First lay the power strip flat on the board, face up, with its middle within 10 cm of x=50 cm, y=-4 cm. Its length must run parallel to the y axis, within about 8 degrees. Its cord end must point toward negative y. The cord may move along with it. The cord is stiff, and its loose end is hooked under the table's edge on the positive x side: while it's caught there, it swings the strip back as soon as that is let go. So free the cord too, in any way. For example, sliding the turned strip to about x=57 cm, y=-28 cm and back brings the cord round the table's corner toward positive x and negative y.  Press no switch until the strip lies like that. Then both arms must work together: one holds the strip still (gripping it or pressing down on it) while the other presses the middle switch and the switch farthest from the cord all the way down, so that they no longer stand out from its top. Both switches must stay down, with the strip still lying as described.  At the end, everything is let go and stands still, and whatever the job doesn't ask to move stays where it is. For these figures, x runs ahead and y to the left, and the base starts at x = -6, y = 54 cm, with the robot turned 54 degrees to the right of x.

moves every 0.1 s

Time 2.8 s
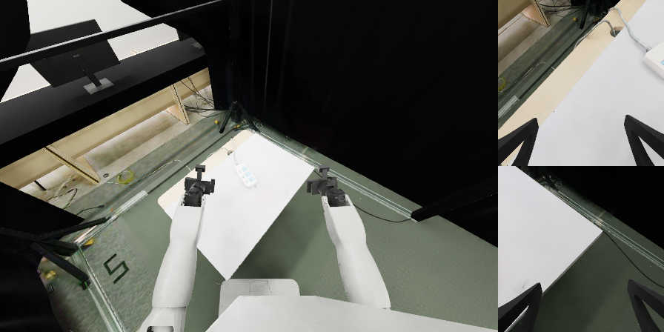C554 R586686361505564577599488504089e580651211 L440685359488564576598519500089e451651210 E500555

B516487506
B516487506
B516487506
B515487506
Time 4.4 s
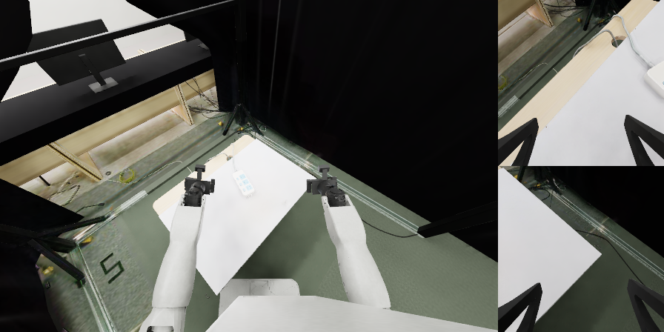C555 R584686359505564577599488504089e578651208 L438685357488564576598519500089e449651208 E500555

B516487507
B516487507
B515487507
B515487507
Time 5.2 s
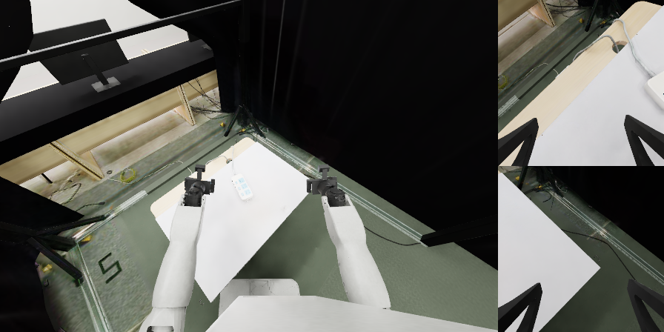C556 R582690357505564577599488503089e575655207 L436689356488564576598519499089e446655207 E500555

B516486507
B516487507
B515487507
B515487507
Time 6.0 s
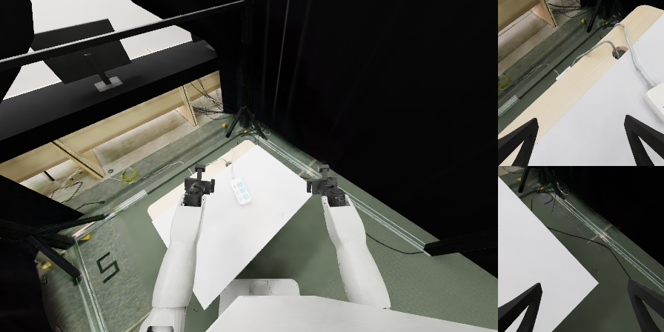C556 R589683361504564577599488505089e585648210 L443682358487564576598519501089e455648208 E500555

B516487507
B516487507
B516487507
B515487507
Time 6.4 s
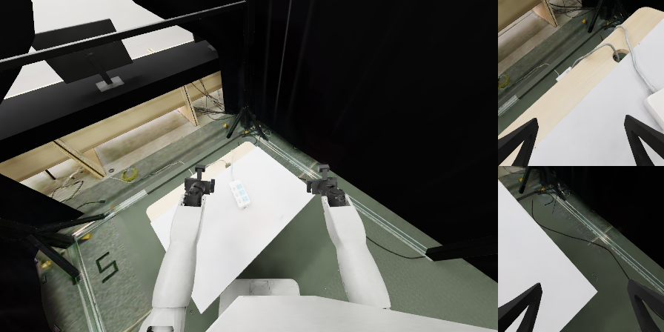C555 R585685360506564577599488503089e578650209 L439684359489564576598519499089e449650209 E500555

B515487506
B515487506
B515486506
B515486506
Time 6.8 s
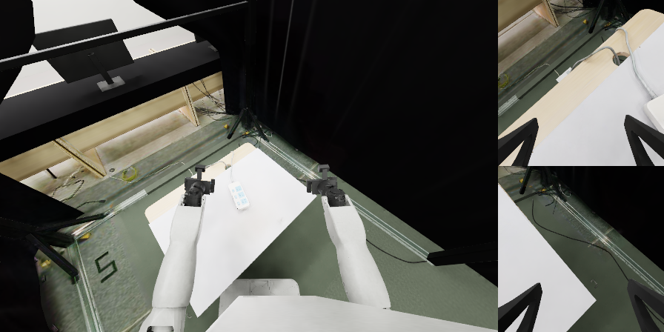C555 R585683363505564577599488504089e579648212 L439682361488564576598519500089e450648211 E500555

B516486507
B516487507
B516487507
B515487507
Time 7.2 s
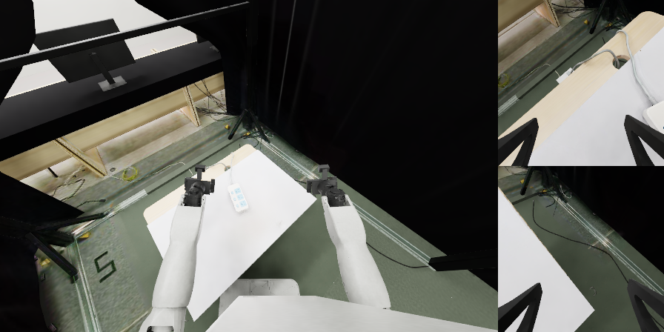C556 R583689358504564577599488505089e579655208 L437688355487564576598519501089e450654205 E500555

B515487506
B515487506
B515487506
B515487506
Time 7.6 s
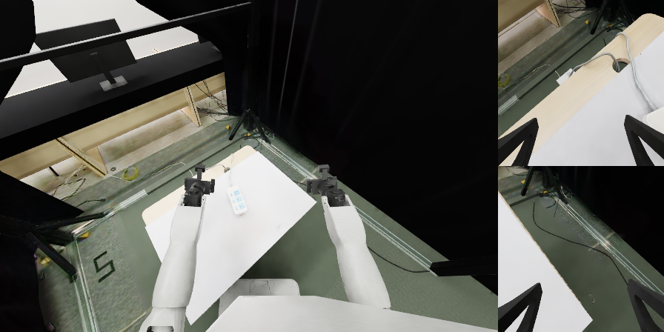C555 R587686358505564577599488503089e581651207 L441685357488564576598519499089e452651207 E500555

B515487507
B515487507
B516486507
B516486507
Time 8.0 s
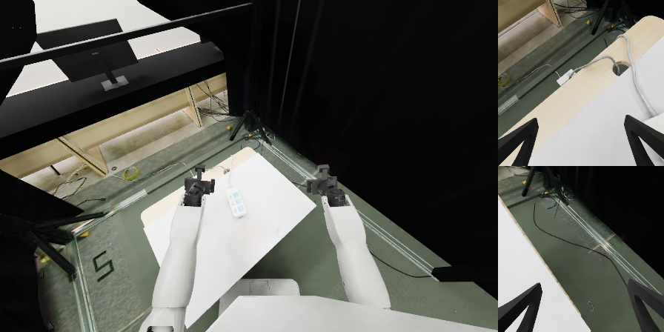C555 R586686359505564577599488503089e579651209 L440685359489564576598519499089e449651209 E500555

B516486506
B516487506
B515487506
B515487506
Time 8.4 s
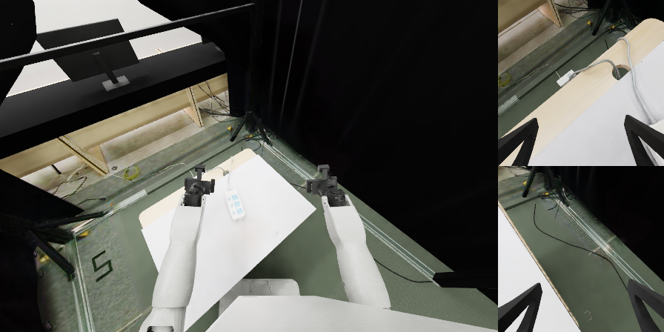C553 R585684363505564577599488504089e580649213 L439683361488564576598519500089e451649212 E500555

B511490505
B507493503
B504496501
hold
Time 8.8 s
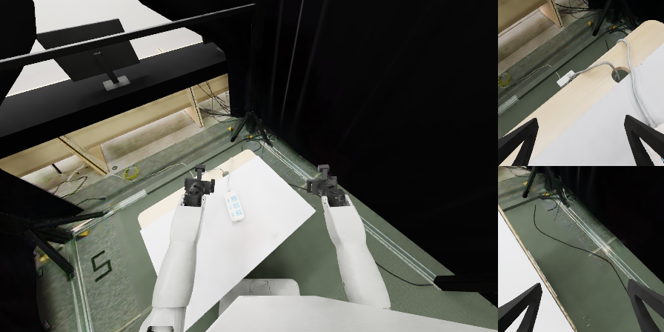C555 R585683359506564577599488502089e577648208 L439682359489564576598519499089e448648209 E500555

hold
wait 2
L504501500e500500498
L514504498503500500500e500500494
L527508495506499500500e501500488
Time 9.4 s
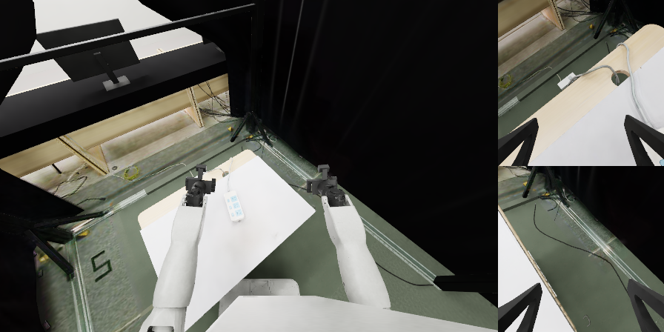C555 R585683359506564577599488502089e577648208 L441681360488561579598519501089e448648208 E500555

L542514488508499499500e501500481
L549520478508497497500e501499476
L552524469507495495500e500498473
L552526461506493494500e500497471
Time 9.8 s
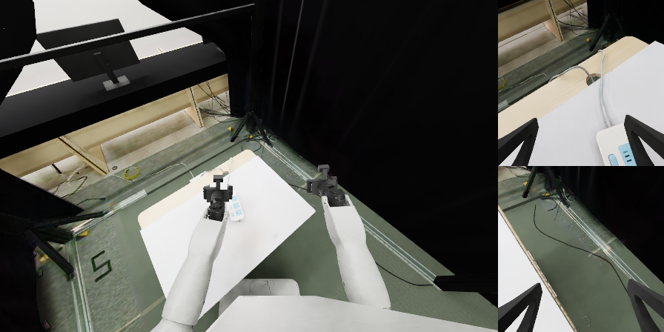C555 R585683359506564577599488502089e577648208 L462687352486551585599513508089e449647200 E500555

L547527453504491494500e499496471
L542529447502489493500e499496472
L536530445500488492500e499495474
L528527449498489493500e499496478
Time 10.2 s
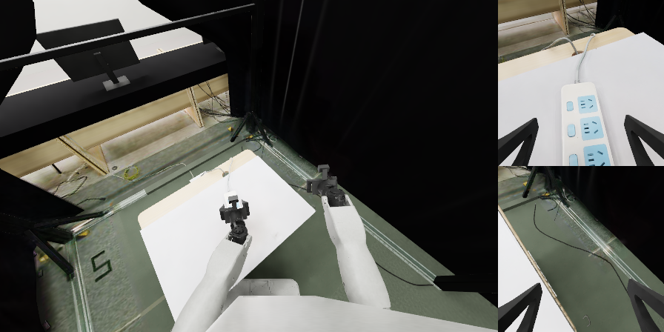C555 R585683359506564577599488502089e577648208 L480698331478551583597503524089e449646190 E500555

L519521458497491495500e498496483
L510513473498495497500e498497489
L502505489e498499495
L498501499
